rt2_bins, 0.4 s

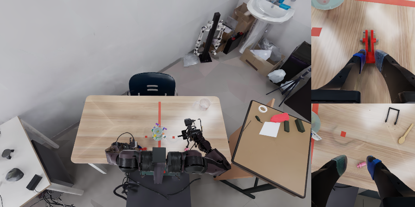R 259 -188 184, 41 10 -91, 25 -97 0, 30. L 188 139 12, 10 -85 -52, -99 -13 3, 13. Camera -195 22 1337, 51 1 -86, 2 -100 0

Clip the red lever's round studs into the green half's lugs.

0 128 128 128 128 128 128 171 129 128 128 127 128 128 255
